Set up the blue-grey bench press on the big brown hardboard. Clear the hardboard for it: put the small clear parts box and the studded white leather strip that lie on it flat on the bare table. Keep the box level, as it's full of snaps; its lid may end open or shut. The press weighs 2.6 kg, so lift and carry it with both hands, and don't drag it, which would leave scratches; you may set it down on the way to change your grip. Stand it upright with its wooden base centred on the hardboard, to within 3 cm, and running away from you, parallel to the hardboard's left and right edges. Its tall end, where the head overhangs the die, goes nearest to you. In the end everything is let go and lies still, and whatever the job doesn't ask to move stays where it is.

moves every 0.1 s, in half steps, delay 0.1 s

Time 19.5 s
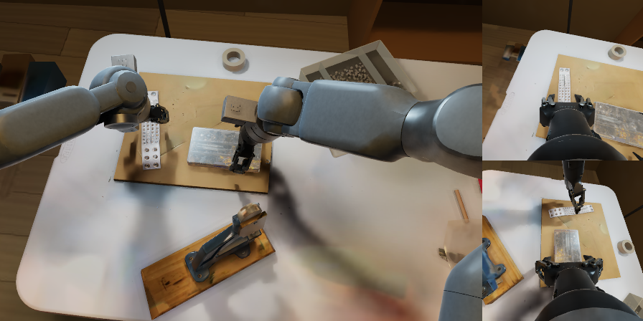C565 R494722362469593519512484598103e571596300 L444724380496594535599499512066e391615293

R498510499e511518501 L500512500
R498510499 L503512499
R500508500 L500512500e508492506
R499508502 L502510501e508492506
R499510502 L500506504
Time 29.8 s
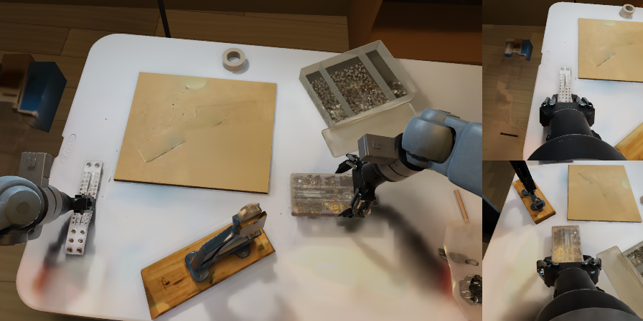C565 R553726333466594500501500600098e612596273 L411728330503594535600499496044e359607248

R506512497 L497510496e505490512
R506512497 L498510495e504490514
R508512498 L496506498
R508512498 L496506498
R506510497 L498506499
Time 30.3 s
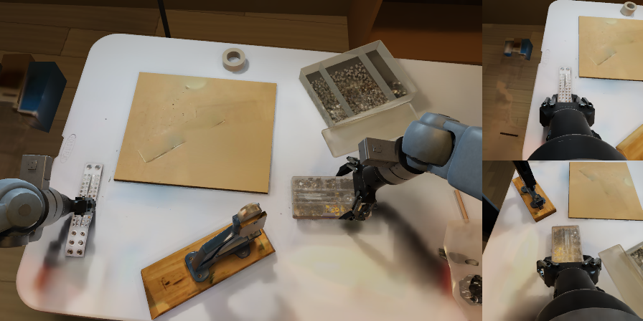C565 R554728333466594500501500600098e613598273 L411730329503594535600499496044e359606249

R506510497 L499506497
R506514497 L498506495
R506516497 L497506496
R506514497 L497504496
R504510497 L499502497
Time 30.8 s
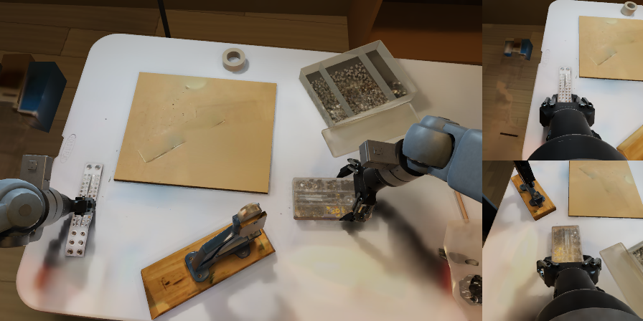C565 R555730333466594500502500600098e613599273 L411730329503594535600499496044e359606249

R502508496
R502506496
R502506496
R502506496
R502504496
hold
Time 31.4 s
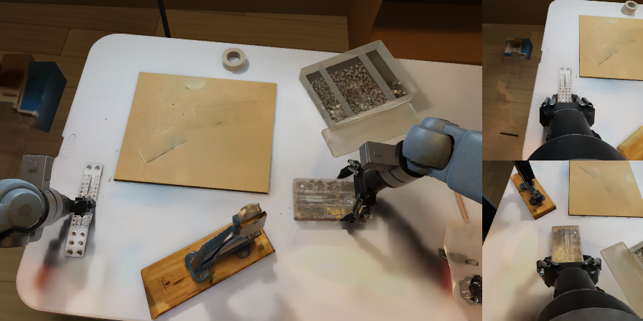C565 R555731332466594500502501600098e613599273 L411730329502594535600499496044e359606250

hold
hold
R500500500500500500514 L500500500499502502517
R500500500500500500506 L500500500500502500517
R500500500500500500505 L499500502500500500514
L498500499500500500505
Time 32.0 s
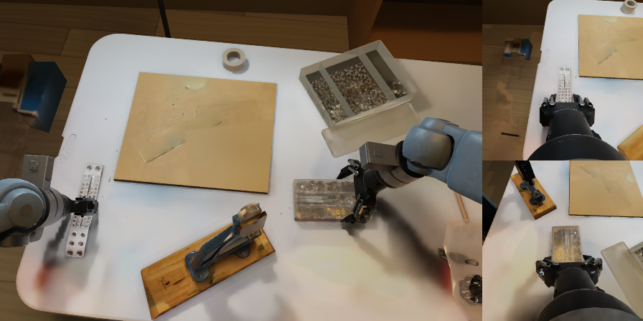C565 R555731332466594500501501600101e613599273 L411730329502594534600499495057e359606250

R500486500 L499482502
R500472500 L499464502
R501452498 L533450486496514503526
R502438496 L566442470493528505526
R479432489499492506483 L585440464491536504518
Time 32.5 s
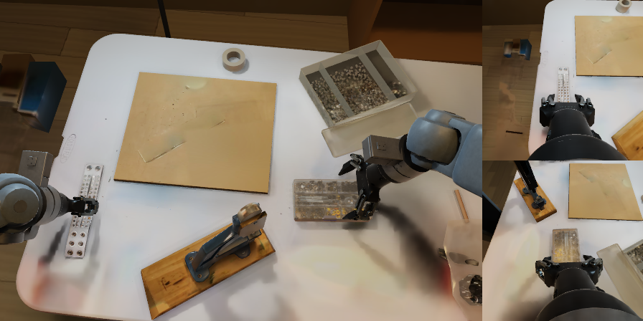C565 R555724333467594500501500600102e613596271 L414724326502595531599501489074e359604248

R458436477498484512483 L584440466491536504505e518452530
R448436474499480515487 L581440464491534504500e524438540
R447434476500480513500 L578442460490536506500
R447434476500480513500 L576444459490536506500
R447434476499480515500 L577442462493536505500
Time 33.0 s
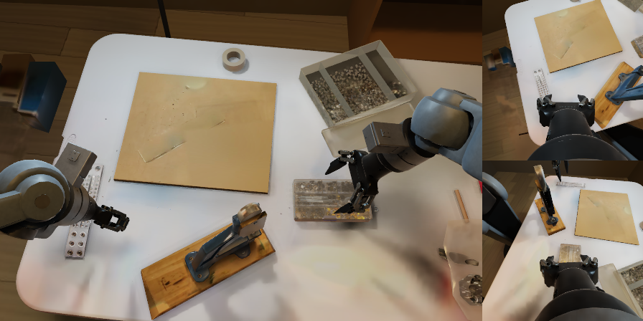C565 R543705327457590492484501599086e615590267 L436708315506598519590503456084e368588257

R449436477497480514500 L575442461492536507500
R451436478498480512500 L572444459490536506500e605360545
R448436479500480513500e501498498 L570444463492534507500e620362530
R447436476500480513500e501502498 L567444463491534509500
R448438474499480515500 L570444463491536509500
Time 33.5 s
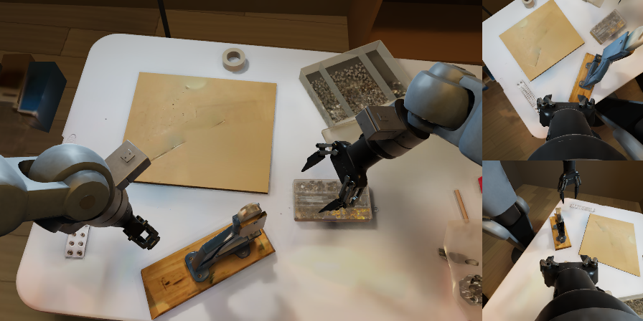C565 R531690322449584483468500595086e614587267 L454695305506599508573501432084e389561266

R450438475497480514500 L571442465492534507500e650388478
R449436477498480512500 L570442467492534507500e655398460
R450434480500480513500 L568442471494534508500
R472462489500490509500 L541464488498520504500
R493490501 L512488502e528486486
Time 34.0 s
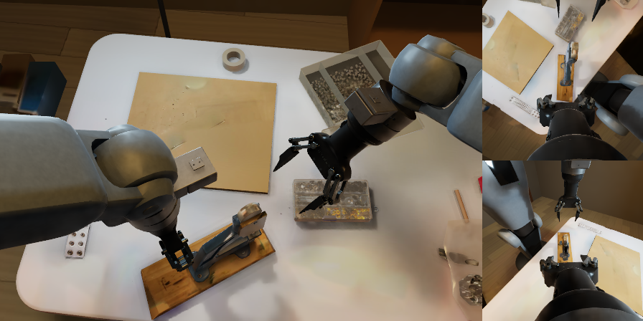C565 R519674315443577472452496588086e612585268 L472681295501600498550498413084e423538261

Le512494495
hold
hold
hold
R496510495 L504510502
R490516493 L508522502499500502500
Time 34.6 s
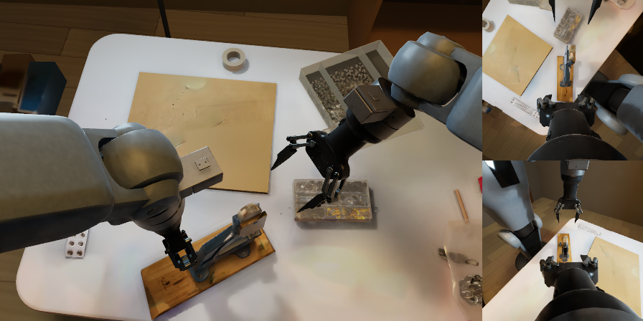C565 R518673316442577472452496588086e612585269 L473681295501600499548498413084e426536260

R489520487 L510528503498500504500e546504525
R488520489 L512528504e544506524
R486520488 L510528503498500504500
R487520486 L510528503
R487520486 L513528505498500504500
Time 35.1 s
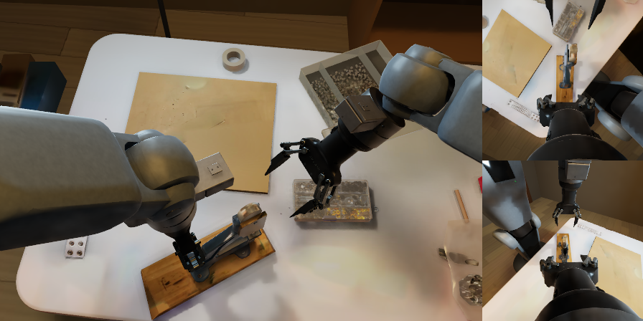C565 R515677314442577472453496588086e611587270 L475687295499600497549498413084e434538266

R486520488 L512526502
R486518488 L514526503e500524538
R487520486 L514526503499502502500e493528542
R487520486 L515528501
R487520486 L514528503499500502500
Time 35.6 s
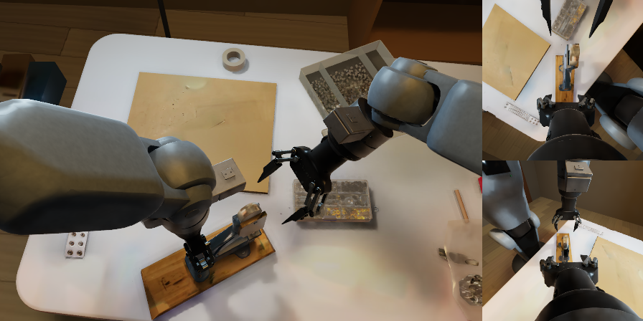C565 R512682313442577472453496588086e610588272 L477694296497600496549498413084e437543274

R486520488 L512528502498500504500
R487520486 L514526503e498532538
R487520486 L514526503499502502500e489536542
R490516490 L514522499
R490516490499498497479 L513522500498500499481
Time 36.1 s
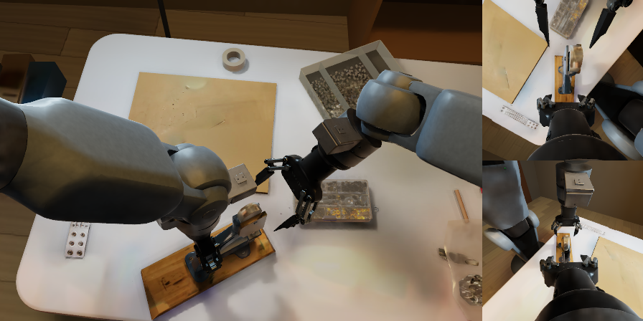C565 R508686311442577472452496588086e609589274 L480701297494600495549498413084e439550282

R488518489501498498479 L514526503500500500481
R487520486500498500485 L512526502500500500486e495534531
R488518484 L510524503e485536533
R489516487 L513522500
R490514490498498499487 L512520502500500500486
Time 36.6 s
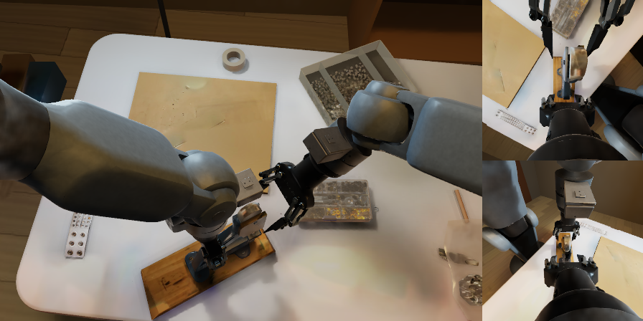C565 R506690309442577473452496588066e608590275 L482707297494600495549498413066e439556288

R491514491498498499487 L511518501500500500486
R494510494500500500490 L509514500500502500490e485526519
R497506496501500498460 L504506500500500500460e481520515
R499502493499498497460 L505502498499500497460
R500502496500498500460 L504500502500500500460
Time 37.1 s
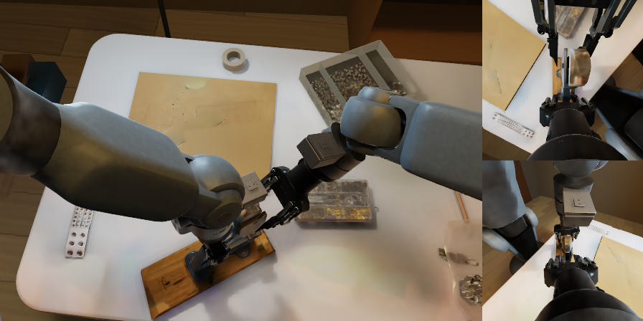C565 R505692308443577472452496588035e607591276 L484710298494600495549499413033e439560291

R499500497500500500474 L504500497500500500476
R499500497500500500474 L502500501500500500482
R499500497500500500473 L502500501500500500482
L502500501500500500482
R501494498 L500496500
R503488499 L498492499
R503476499 L498482499
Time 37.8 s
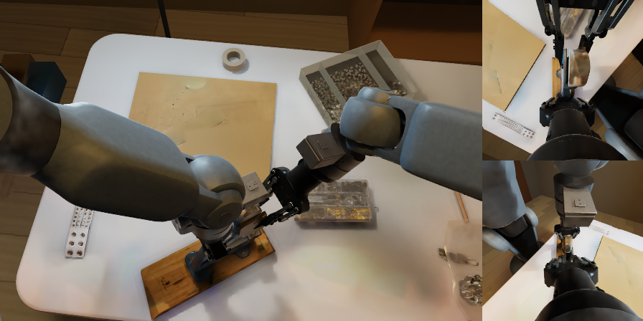C565 R505692308443577472452496588027e607591276 L484710297494600495549498413019e438560291

R501466503 L497472501
R499460506 L494464503e477482483
R499458506 L494464503e476480481
R500472504 L496476503
R500484504 L495490502
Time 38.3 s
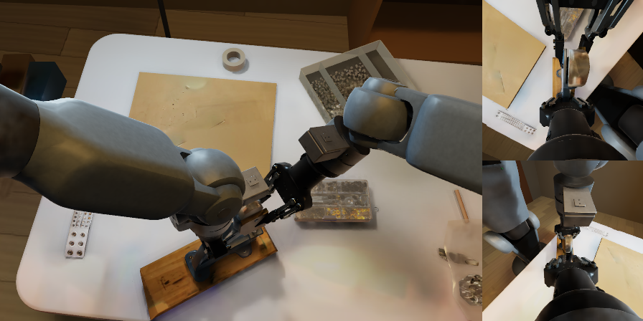C565 R505686308443577472452497588027e608588275 L484704297494600494549498413019e436557288

R498490504 L495494502
R500490504 L495494502
R500490504 L494494503
R500490504 L494494503
R500490504 L495494502
R500490504 L495496502
R492488507502506501490 L484494509500506500490
R485486508502512501490 L475490516500512500490
R482486508501514503490 L470488518501514503490
R483486507501514503490 L471490516501514503490
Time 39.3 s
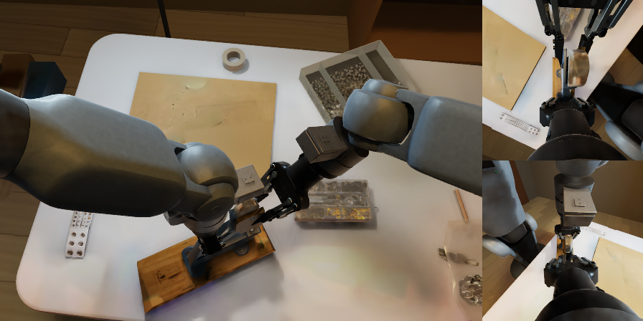C565 R503685308442577475457497590027e608588274 L482703299495600495543498410019e435555287

R482488508502516501490 L470490518501514503490
R487488507502510501490 L479492514502508501490
R487488507502510501490 L478492515502508501490
R484486509502516501490 L474490518500514500490e504482484
R481486510502516501490 L473490522501516503490e513478480
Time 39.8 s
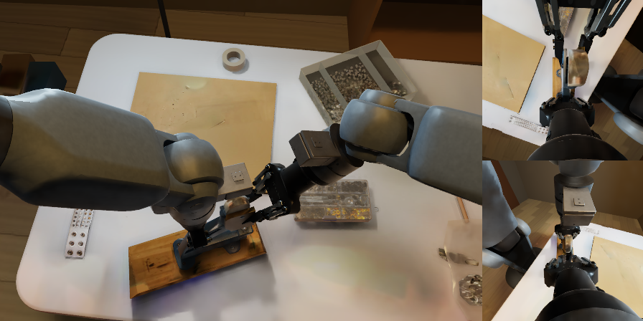C565 R499684308439577482469497595027e610587272 L477702302494600495531497405019e433553285

R488488510502510501490 L480490516501508503490
R491488509502514501490 L482490520502512501490
R490486510502520501490 L481490526502518501490e507488488
R491486513504522502490 L480490533502520501490e514486487
R495486513502522501490 L487488534501522503490
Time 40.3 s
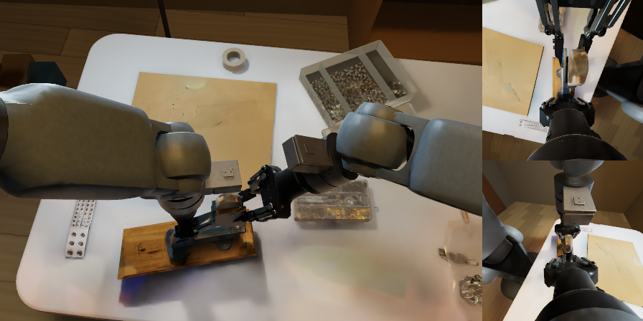C565 R496684309437577491483498599027e612587270 L473701306494600496516497401019e434551283

R500486513503524499490 L493488535502522501490
R501488514503522499490 L495490534504520502490
R501488514502520501490 L495492534502518501490
R500490513502522501490 L497492535502520501490
R500490516504522502490 L498492538502520501490
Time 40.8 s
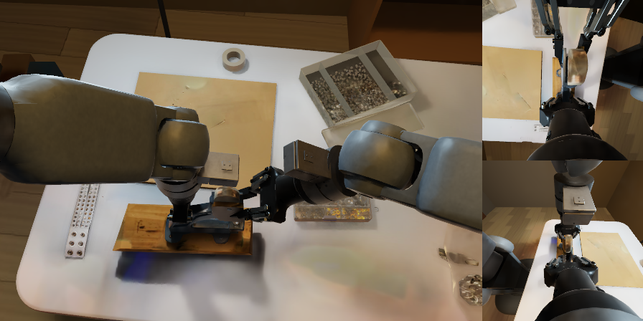C565 R495682312437577504504498600027e615588266 L472700313493600498495497400019e436551283

R501490512502514501490 L497492526502512501490e486508506
R499490511502512501490 L496492525502510501490e479510509
R496490512502518501490 L496492529501516503490
R498488517503522499490 L497492539504520502490
R498490512502514501490e496484498 L497492530504512502490e483510507
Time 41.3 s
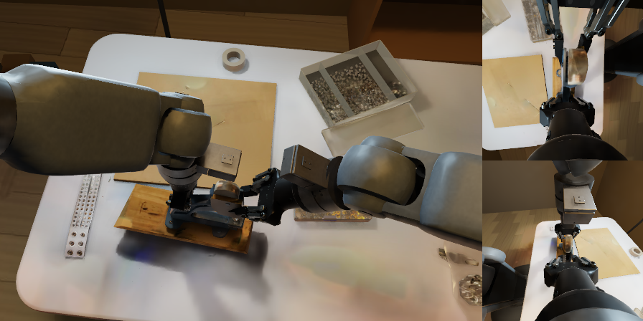C565 R495682314439578515521497598027e617589264 L472699319493600499479497402019e435553284

R495490513504512502490e493480501 L495492527502512501490e474514511
R494490515502518501490 L496492532502516501490
R496488520503520499490 L499492540502518501490
R496490516503512499490 L497492530502512501490e479514509
R494490515504512502490e487480507 L496492529504510502490e469518511
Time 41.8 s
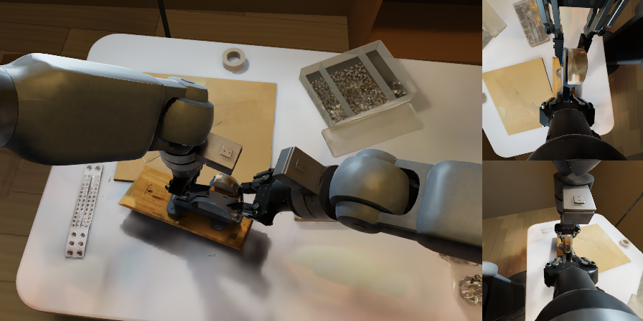C565 R495681316442578524535498594027e615587265 L473699325492600500464497407019e433555287

R492490516502518501490e484474509 L496492532502514501490
R494488520503520499490 L499490540503518499490
R494488520504512500490 L497490535503512499490e477514508
R492490516504512502490 L496490532504512502490e471520512
R489490517502518501490e478482515 L495492534502514501490
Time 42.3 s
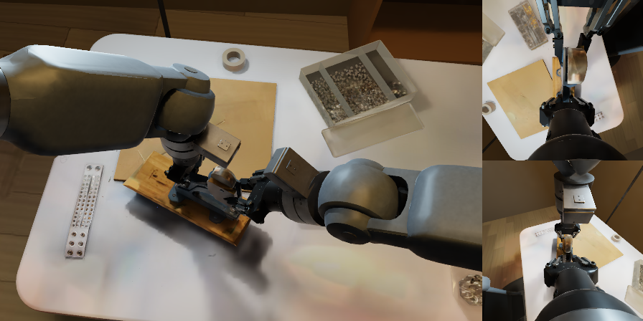C565 R494681319446578532548497588027e612584267 L473698331493600501451497413019e428559289

R489488521504520500490e473478520 L499490540503518499490
R492488519504512500490 L497490535504512500490
R491490518504512502490 L496490532504510502490e477520508
R487490520502518501490 L496492537504516502490e473526513
R487488525504520500490 L500490543503518499490
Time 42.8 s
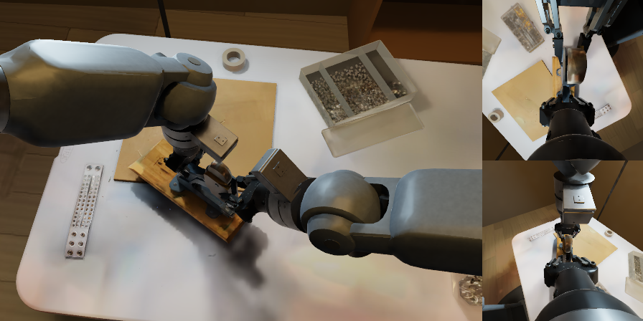C565 R492681322452578540561498579027e607582272 L473698337492600502438497421019e426563292

R490488519504512500490 L498488533504512500490
R488488518504514502490 L495488534504512502490
R484490521502518501490 L495490538504518502490e486518509
R481488526504520502490 L497490544504518502490e481524510
R487488520504514502490 L498490533504510500490
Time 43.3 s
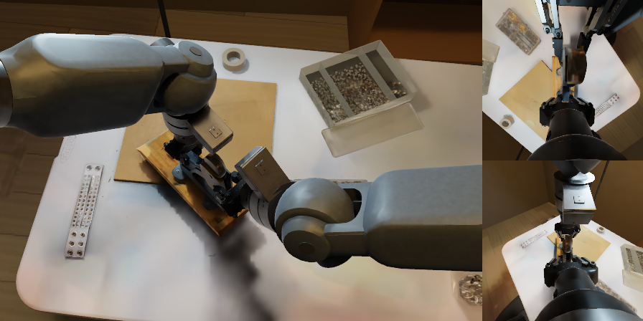C565 R490681325459578547573497568027e601581278 L473698343493600503426497433019e424567294

R486488522504514500490 L497488535504512500490
R481486526504518500490 L496488541504518500490
R479486530504520502490 L496488546504518500490e489518508
R484488521504514502490 L497488535504512502490e486518506
R483488523504514502490 L497488535504512500490
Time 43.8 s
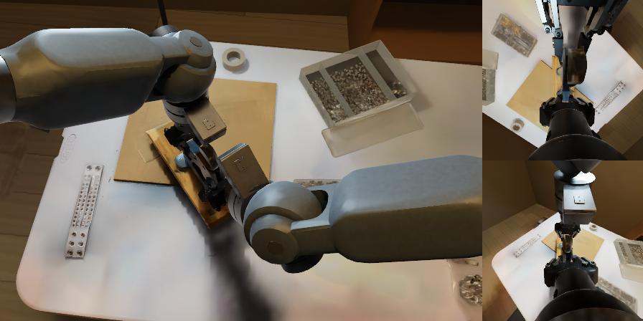C565 R487681329468578553583497555027e591581285 L474698349493600505416497445019e422571296

R480488528504518502490 L499488540504518500490
R479486532504522502490 L496486546504518500490
R485488524504514502490 L499486536504512500490
R484488526504514500490 L498486538504512500490e488516505
R480488528504520502490 L499488540504518500490e487522507
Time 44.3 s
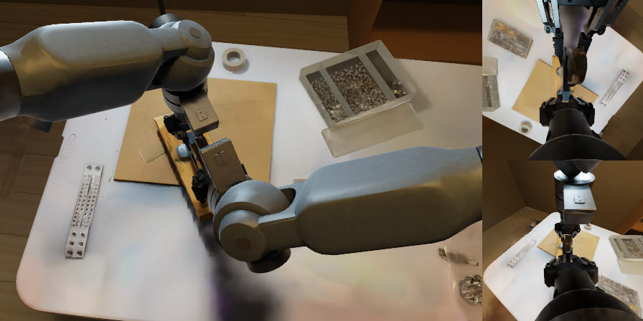C565 R484681332476578557590497543027e583582290 L474698355494600506409497458019e422574298

R476486532504522502490 L496486546504518500490
R481486526504514502490 L496484537504510500490
R484486530504514502490 L500484538506510501490
R481488531504520502490e466526521 L501486541506516501490
R479488534504520500490e461530522 L501486544504518500490e492520507
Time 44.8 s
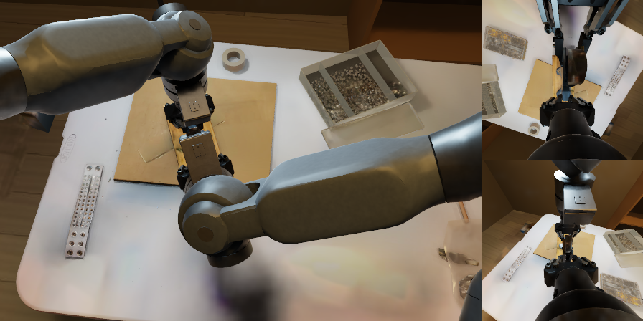C565 R481681337485578561596496528027e573584295 L474698360495600507404497472019e421578299

R480488528504514502490 L498486538504512500490e487520507
R481486526504514502490 L500486534505510498490
R481486526504516502490 L500484534505512498490
R482486529504514502490 L501484537505512498490
R485486528503514504490e477514508 L499484536504510500490
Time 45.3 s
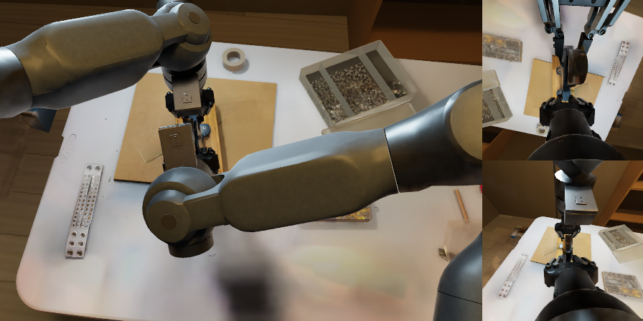C565 R477682342494578562599495515027e565588299 L474698366497600508401498486019e421582301

R487486525504514502490e480516507 L501484532504510500490e493516505
R490486519504508502490 L501484528504506500490e487516502
R488486518502506501490 L498484524504504500490
R488486518502508501490 L500484525504506500490
R487486520504508502490 L499484527505506498490
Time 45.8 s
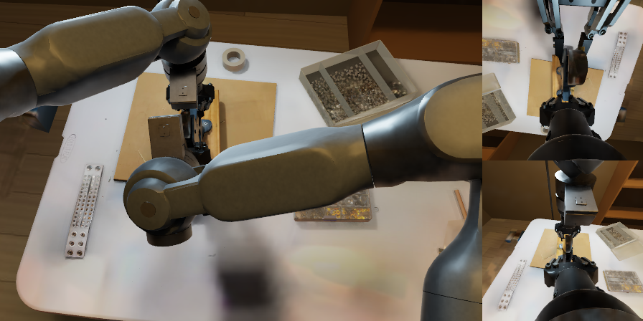C565 R475682345500578562600495506027e559591301 L474698369497600509400497495019e420586302

R490486519504508502490 L502484526505504498490
R491486518504508502490 L501484523504504500490
R491486518504508502490 L500484525504504500490e492512502
R491486518504506502490 L503484524505504498490e492514502
R489486517504506502490 L501484523504504497490
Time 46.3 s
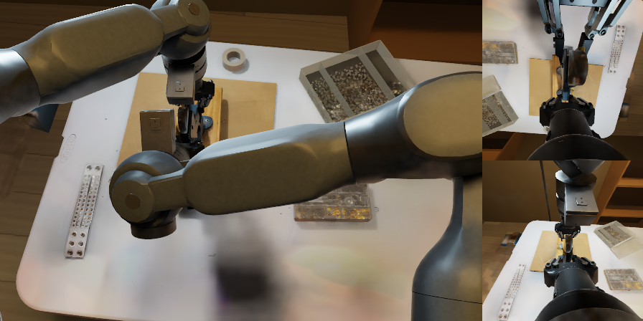C565 R474682347504578563600495500028e556592302 L475698372498600509400497501019e420587303

R490486515503506504490 L500484521
R492486516502506501490 L501484523504502500490
R492486516502506501490 L503482524504504500490
R491486518504506502490e489510503 L503482524505504498490
R489488517504506502490 L501482523505504498490
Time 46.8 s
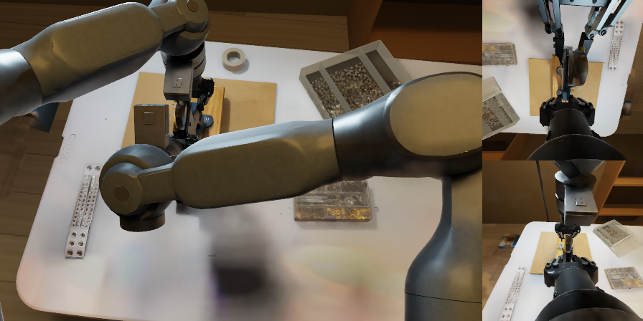C565 R473682349506578562600495496027e553593302 L475698373498600509400498505019e420589303

R490488515504506502490 L501484523504504500490
R491488513504506502490 L500484521
R494488511 L504482518e494506499
R495486509 L503482515e491506500
R495486509 L503482515
